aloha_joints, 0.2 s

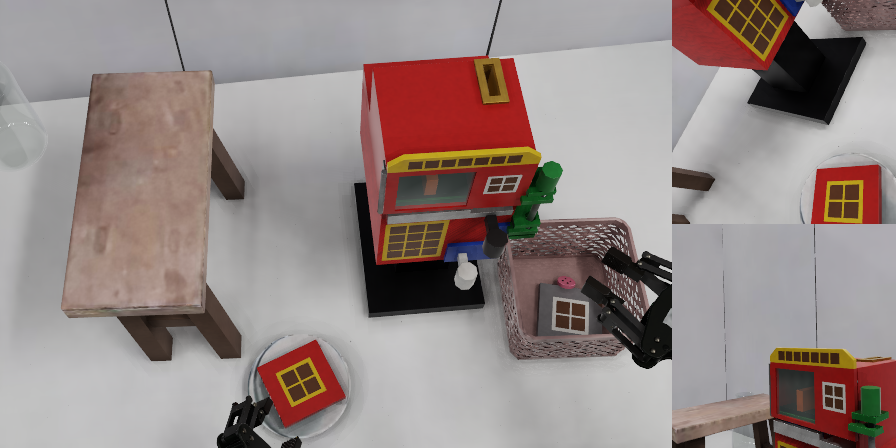R joints -10 95 -121 -64 -8 -58 34, 342 -172 243, 73 68 -4, 69 -73 0, 29. L joints 27 -114 140 102 31 -24 12, 283 118 103, 72 -25 -65, -68 -46 -58, 43. Camera 109 81 834, 46 -6 -88, -12 -99 0
[0.471, -1.982, 2.446, 1.777, 0.537, -0.424, 0.212, 0.71, -0.177, 1.649, -2.118, -1.111, -0.147, -1.017, 0.591, 0.47]

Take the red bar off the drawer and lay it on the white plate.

[0.473, -1.875, 2.517, 2.002, 0.503, -0.600, 0.224, 0.72, -0.177, 1.649, -2.118, -1.111, -0.147, -1.017, 0.591, 0.50]
